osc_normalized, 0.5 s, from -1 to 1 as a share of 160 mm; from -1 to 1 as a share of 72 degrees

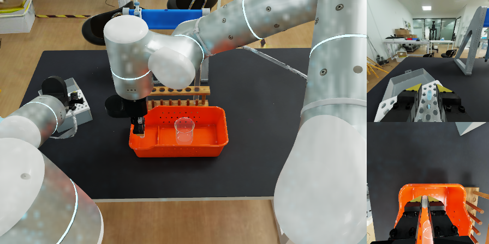R 657 146 78, 0 1 -100, 100 -1 0, 13. L 815 394 87, 87 0 -50, 0 -100 0, 26. Camera 53 32 854, 64 -2 -77, -3 -100 0

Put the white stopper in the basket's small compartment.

[-0.001, -0.012, -0.250, -0.002, 0.000, 0.000, 1.00, 0.002, 0.005, 0.004, 0.000, 0.000, 0.000, 0.39]
